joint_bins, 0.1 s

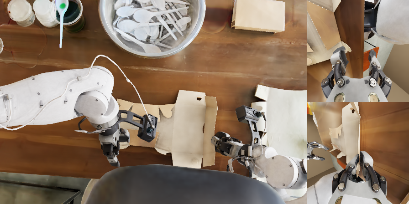R joints -112 -52 83 -115 -17 8 49, 259 -159 31, 32 62 -72, -1 -76 -66, 2. L joints 17 -52 14 -98 3 -34 -65, 198 112 71, -53 -19 -82, -84 3 54, 65. Camera 193 13 1047, 16 1 -99, 9 -100 0

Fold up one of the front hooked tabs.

128 128 128 128 128 128 128 0 126 121 127 136 123 127 126 140
